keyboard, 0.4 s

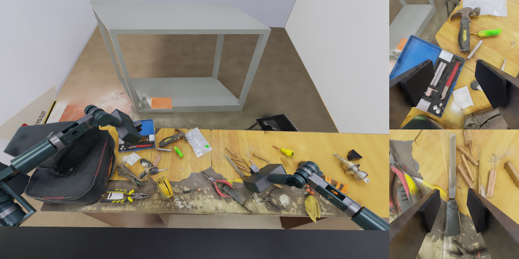R 278 826 317, -25 88 40, 85 0 53, 37. L -237 760 497, 39 89 25, 54 0 -84, 55. Base. Camera 889, 2 82 57, 100 -3 0

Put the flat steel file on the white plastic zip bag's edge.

R> a4 f18 w3 x1 L> x1
